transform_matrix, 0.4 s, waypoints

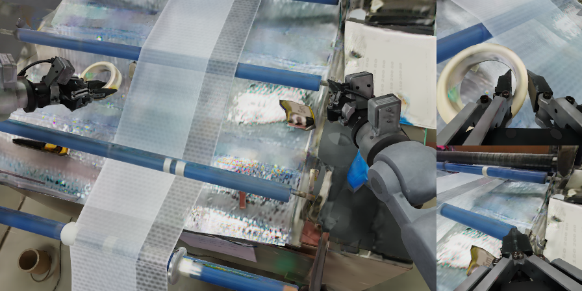R 670 -219 126, 81 38 -45, 43 -90 0, 0. L 616 271 105, 55 -58 -60, -69 -72 6, 19. Camera 196 -168 822, 39 20 -90, 19 -97 -13
right matrix: 0.401 0.431 0.809 0.670 0.196 -0.902 0.384 -0.219 0.895 0.005 -0.446 0.126; gripper: 0.000
left matrix: 0.463 -0.694 0.551 0.616 -0.384 -0.717 -0.581 0.271 0.799 0.058 -0.599 0.105; gripper: 0.019

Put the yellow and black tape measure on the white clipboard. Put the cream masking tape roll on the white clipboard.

right matrix: 0.522 0.420 0.742 0.641 0.246 -0.907 0.341 -0.188 0.817 0.004 -0.577 0.093; gripper: 0.045
left matrix: 0.463 -0.695 0.551 0.616 -0.385 -0.717 -0.581 0.272 0.799 0.056 -0.599 0.105; gripper: 0.000
